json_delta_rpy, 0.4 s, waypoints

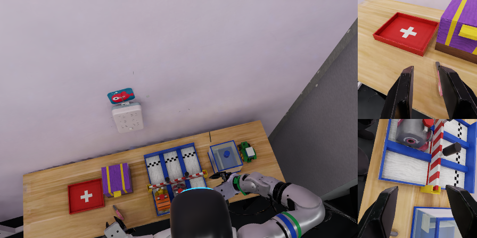R 223 -93 110, 17 64 -75, 83 32 46, 54. L 121 270 78, 74 53 -41, 58 -81 0, 27. Camera -32 31 1159, 44 -1 -90, -5 -100 -1

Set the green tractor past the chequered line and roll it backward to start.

{"right": {"position": {"x": 21.0, "y": -43.5, "z": 2.7}, "rotation": {"roll": 9.3, "pitch": 9.2, "yaw": -24.8}, "grip": 0.66}, "left": {"position": {"x": -0.1, "y": -0.1, "z": 0.0}, "grip": 0.33}}
